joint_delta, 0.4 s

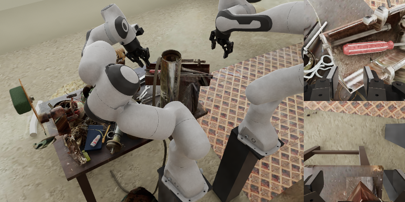R joints 0 -39 1 -153 -1 114 45, 338 -228 310, 1 -2 -100, -100 -2 -1, 85. L joints -97 -52 80 -118 24 98 -24, 465 149 303, -28 -36 -89, -72 -53 45, 31. Camera -470 640 1150, 59 -34 -73, -50 -86 -1

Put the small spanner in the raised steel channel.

L532610555457503591275500
